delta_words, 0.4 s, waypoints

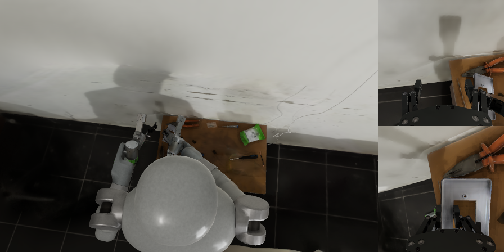R -129 1372 417, -26 81 53, 84 46 -28, 20. L -227 1249 432, 18 61 77, 97 0 -23, 69. Camera 1435, 0 95 32, 100 0 0

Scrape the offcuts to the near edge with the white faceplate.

R right 1 down 8 tipaway 0 close 20
